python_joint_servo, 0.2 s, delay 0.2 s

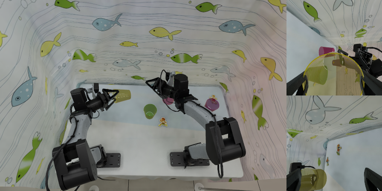R joints 14 80 40 13 -37 54, 353 -39 188, 55 75 -37, 7 -48 -88, 89. L joints 16 67 29 0 65 -46, 294 157 185, 57 -78 -26, 3 -29 96, 75. Camera -108 27 891, 50 -2 -87, -2 -100 2
right.servo_j([0.245, 1.402, 0.703, 0.231, -0.638, 0.936])
right.gripper.move(0.089)
left.servo_j([0.286, 1.170, 0.506, 0.003, 1.134, -0.804])
left.gripper.move(0.075)

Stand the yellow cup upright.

right.servo_j([0.216, 1.399, 1.058, -0.435, -0.240, 0.359])
right.gripper.move(0.090)
left.servo_j([-0.045, 1.003, 0.678, -0.524, 0.401, -0.590])
left.gripper.move(0.071)
